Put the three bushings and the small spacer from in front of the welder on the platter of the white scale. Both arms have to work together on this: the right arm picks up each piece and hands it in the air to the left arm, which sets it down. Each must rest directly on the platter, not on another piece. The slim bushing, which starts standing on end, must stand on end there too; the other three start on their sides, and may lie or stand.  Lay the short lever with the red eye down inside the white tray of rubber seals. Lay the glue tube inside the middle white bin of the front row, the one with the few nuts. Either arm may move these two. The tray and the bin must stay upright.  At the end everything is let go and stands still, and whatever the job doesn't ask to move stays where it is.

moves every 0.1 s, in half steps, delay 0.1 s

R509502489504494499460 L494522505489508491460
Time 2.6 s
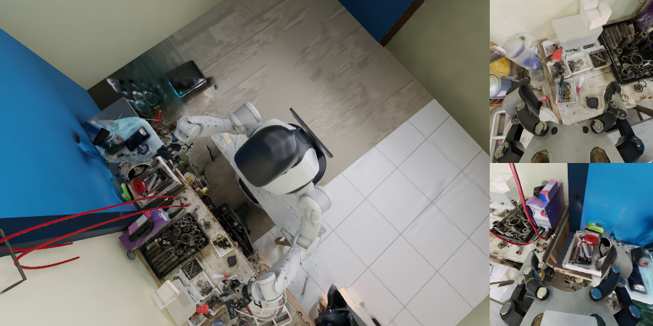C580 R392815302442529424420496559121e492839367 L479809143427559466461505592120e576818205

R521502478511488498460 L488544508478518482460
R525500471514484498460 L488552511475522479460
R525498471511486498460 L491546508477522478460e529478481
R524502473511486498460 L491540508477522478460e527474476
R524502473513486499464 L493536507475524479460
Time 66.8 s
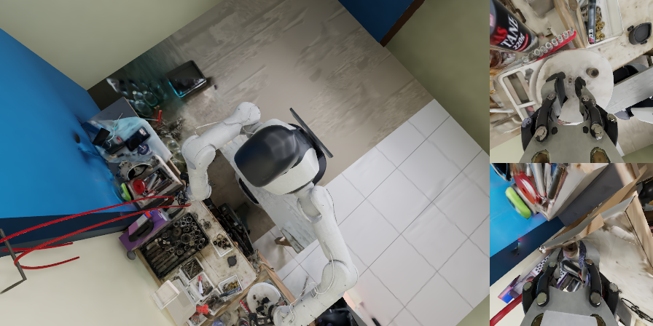C580 R404859262435575490576564487029e454740304 L518837124456589491484502599016e590744187

R500500500500500500484
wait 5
R497500500
R497498500
hold
hold
hold
hold
R497492497
R497488494
R499490493
R500496494
R502498496
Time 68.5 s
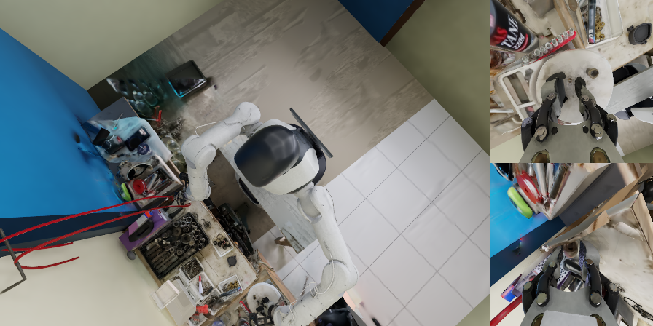C580 R403857261435575491576564487029e454739305 L518837124456589491484502599016e590744187

R503498494
R503500494
R504500496
R503500497
R503500497
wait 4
R520484504 L506480500
R538468506 L510460502
R548462505497496497490 L499452520501504504500
R554466505496492493490 L486458540501508507500
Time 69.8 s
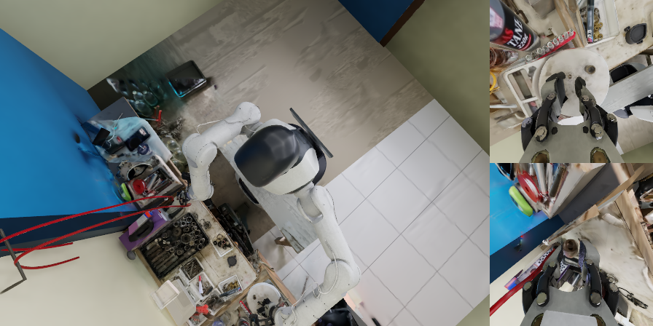C580 R408853262436576489577563487029e456735306 L519833125456589491484502599016e593743188

R558472507493486487490 L475474553501510507500
R564478504489480483490 L471486557501510507500
R561478504489478483490 L469492558502510509500e532520506
R561478501489478483490 L469492558502512509500e531526504
R560478491488480484490 L465490559504514510500
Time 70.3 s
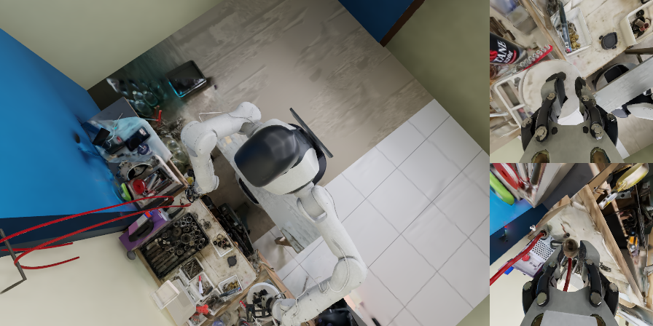C580 R424847262449582474586551496029e456725315 L513828138450587497493500600016e600743190

R559478484488480484490 L464490558504516510500
R556476476489478483490 L466490558505518512500
R552476471489478483490 L468492559507520513500
R548476464488480484490 L469494558507520513500
R547478462489482485490 L469494558507522513500
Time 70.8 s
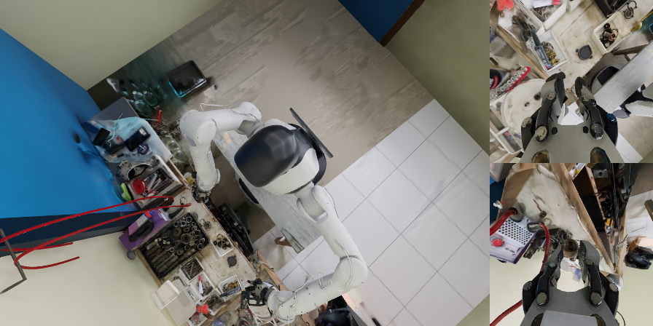C580 R440842257470586458592537509029e456720324 L503825153442581509509496600016e602746190

R544478457489482485490 L468494559508524514500e496516493
R543476452488482487490 L468496559508526514500e492516491
R539476451488482487490 L469496558508524517500
R540478452489482485490 L471496557508524517500
R536478451489482485490 L469496558509526519500
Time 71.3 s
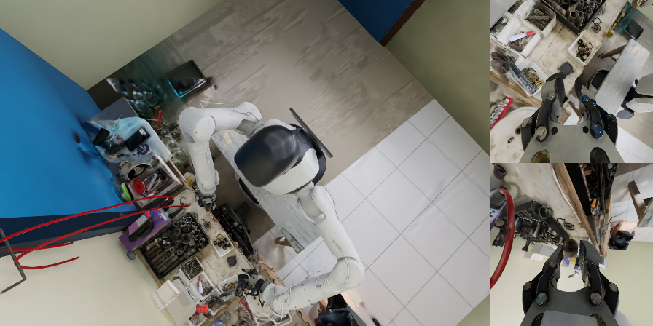C580 R452836246490584446594526522029e455720326 L494823168435571527531492595016e600748188

R538478449488482484490 L468496557509526519500
R535478449486482485490 L471498557511524517500
R533476448486480485490 L471496557509524519500
R531476448487480482490 L469496555509524519500
R528474447485480481490 L469496555510524520500
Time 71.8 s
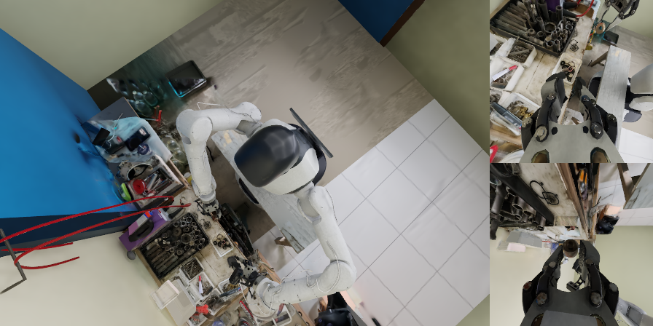C580 R462830234512577438591516537029e452723326 L485821184432555547553493584016e592750186

R526474446485480481490 L469496555512524522500
R524474446485480481490 L469496555512522522500
R511484468491488490490 L482500530507512513500
R507486472491490490490e502512479 L483502526505510512500
R513482467489486485490e504514472 L479496530506512516500
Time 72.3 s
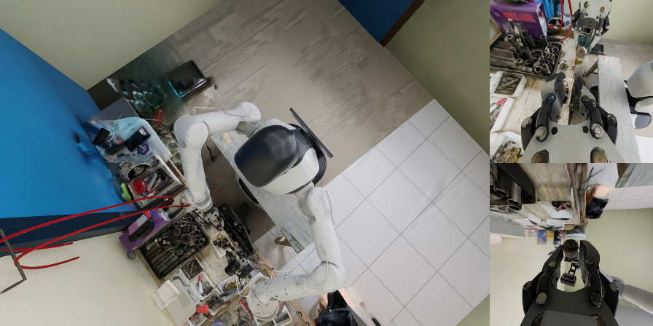C580 R468823223534566433586507551029e448730323 L477819196433539563568498573016e583755183

R507488466491488490490 L480498535508512514500
R502496482495494494490 L491502517504506507500
R502494485495494494490 L491500514504504507500
R504492483495492494490e507508480 L489496515504506510500e475498499
R504492483495494494490e511504476 L491500517504506507500e470494500
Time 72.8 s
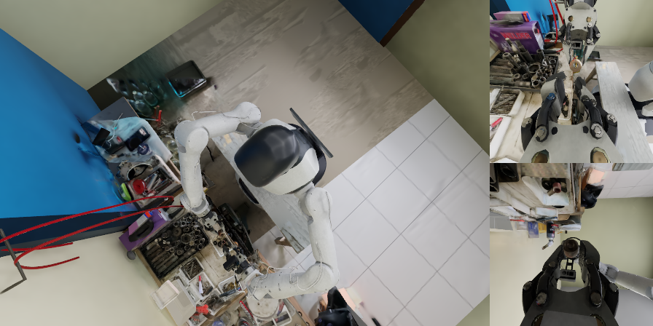C580 R470820217545558432581504558029e448733318 L473818203434528570573502568016e578758182

R500498489496496496490 L494504511501504504500
R498498489496496496490 L494502508501504504500
R500498489497496494490 L494500508503504506500
R503496489497496494490e514502479 L493498510503504506500
R503496489497496497490e517498477 L494500511503504506500e477494502
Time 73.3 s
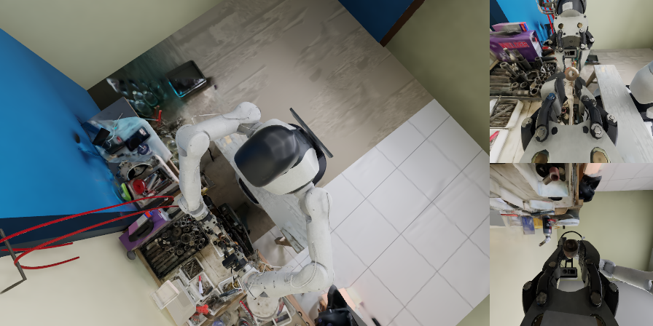C580 R471818213551553432579502561029e448735315 L471817206436523573576504565016e573758182

R496502496 L497500506e483492502
R497498497 L501504501
R499496499
hold
hold
L501504499
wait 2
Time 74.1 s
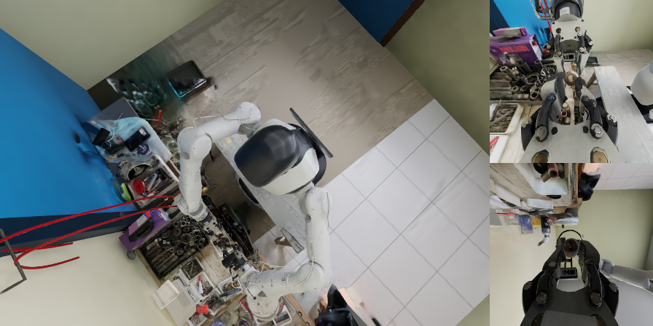C580 R471818213552552433578502562029e450735312 L470817207436521574577506564016e570757182

hold
L501502501500500497523
L501502501501500499523
L500498503500500500514
R499504501 L499496499
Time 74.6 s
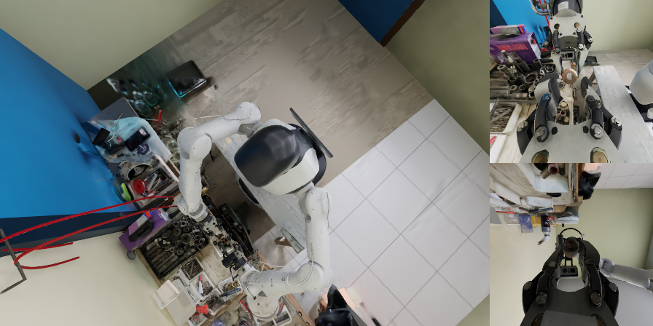C580 R471817212553552432578502562029e450735312 L471818208437522575577504564037e570757182

R499506501 L497496497
R499504501 L497496497
R501504501 L499498499
L497500503
L495504510
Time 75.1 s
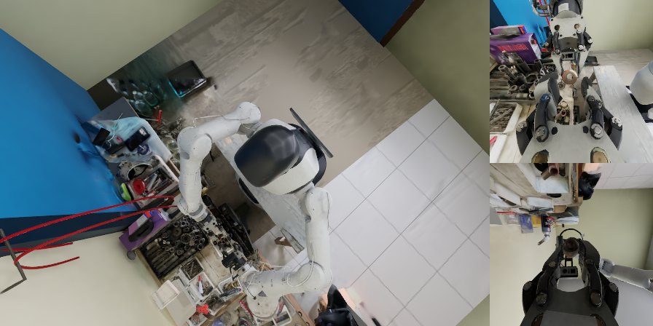C580 R471817212552552432578502562029e450735312 L470818208437522574577505564038e570757182

L494506514
L494506517
L495504513
L498504507e486490502
Le489490502
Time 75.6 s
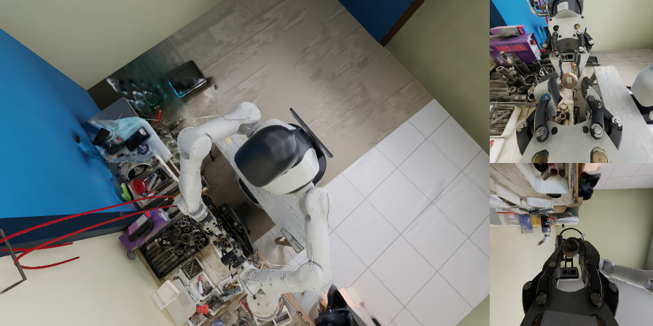C580 R471818212552552433578502562029e450735312 L469818210436521574576505564038e569757182

hold
hold
hold
L500500500500500500474
L500500500500500500474
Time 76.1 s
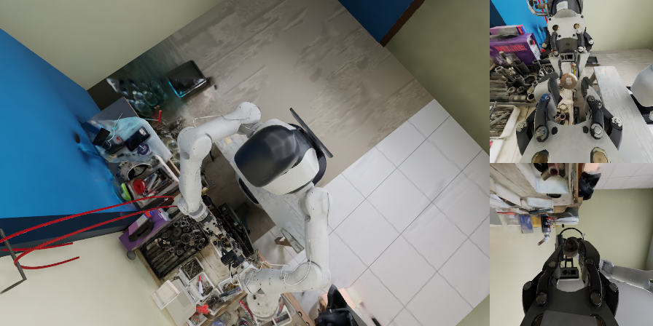C580 R471818213552552433578502562029e450735312 L469819210437522574577505564035e568756183

L500498503500500500482
L500498503500500500482
L500498500500500500482
L500498500
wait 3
L497500500
L496500498
hold
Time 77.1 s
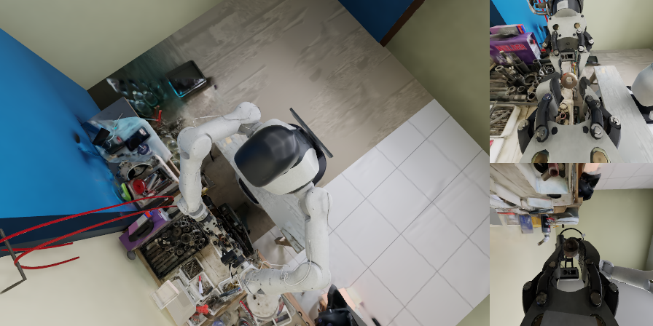C580 R471818213552552433578502562029e450735312 L469819210437522574577505564032e568756183

hold
hold
hold
L499500499501500501514
L499500499501500501507
hold
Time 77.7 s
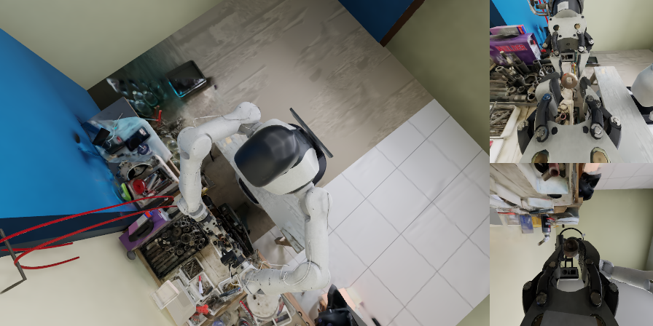C580 R471818213552552433578502562029e450735312 L469819210436521574577505564037e568756183

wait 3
L501498499
L502494496
L502496496
L502496496
L502498496
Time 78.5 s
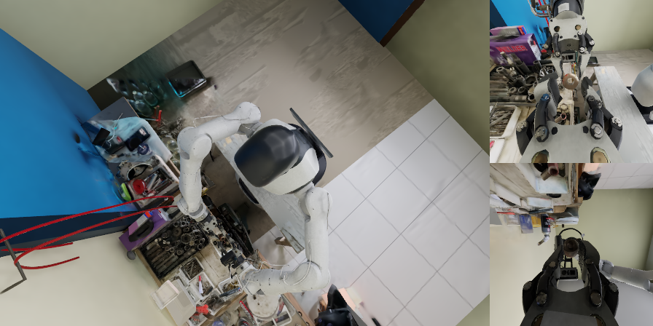C580 R471818212552552433578502562029e450735312 L469818209437521574577505564038e568756183

L502498496
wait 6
L500500500500500500474
L500500500500500500474
L499500499500500500482
L499500499500500500482
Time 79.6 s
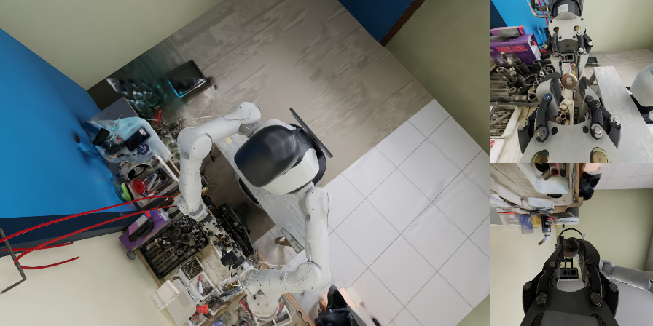C580 R471818212552552432578502562029e450735312 L469818209437521575577505564031e568756183

L499500499500500500482
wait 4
R501500501499500499514
hold
hold
R496500498500500500491
R496500498500500500489
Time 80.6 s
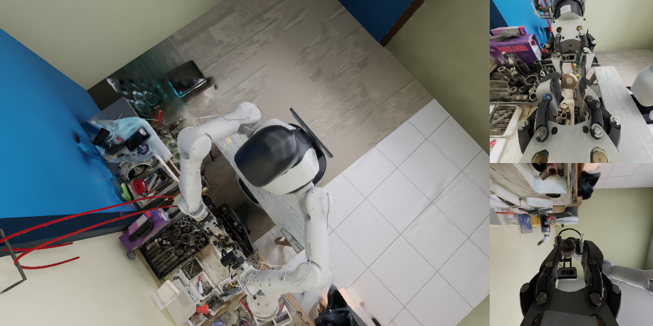C580 R472818213553552432578502562039e450735312 L469818209437521574577505564031e568756183

R499500499500500500492
hold
hold
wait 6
R500500500500500500504
hold
